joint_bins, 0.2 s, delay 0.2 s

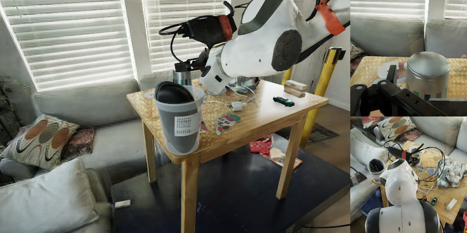R joints 5 -6 18 -133 -122 144 -41, 628 172 143, 96 -17 -23, -17 -99 0, 88. Camera 163 590 284, 70 -53 -48, -63 -78 -7

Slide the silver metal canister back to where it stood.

128 128 128 128 128 128 128 255
